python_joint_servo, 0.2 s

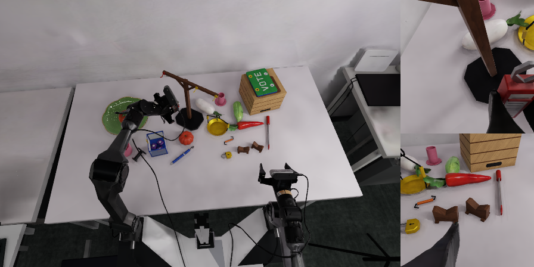R joints -6 0 0 4 25 -2, 171 -308 132, 93 -5 -36, -7 -100 -3, 99. L joints -13 104 -88 -31 42 72, 460 97 201, 50 -48 -72, -85 -41 -31, 26. Camera -148 1 1034, 49 -1 -87, -7 -100 -3
right.servo_j([-0.097, 0.000, 0.007, 0.073, 0.434, -0.042])
right.gripper.move(0.099)
left.servo_j([-0.227, 1.812, -1.543, -0.534, 0.730, 1.261])
left.gripper.move(0.026)

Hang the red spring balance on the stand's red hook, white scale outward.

left.servo_j([-0.146, 1.801, -1.565, -0.684, 0.710, 1.209])
left.gripper.move(0.000)
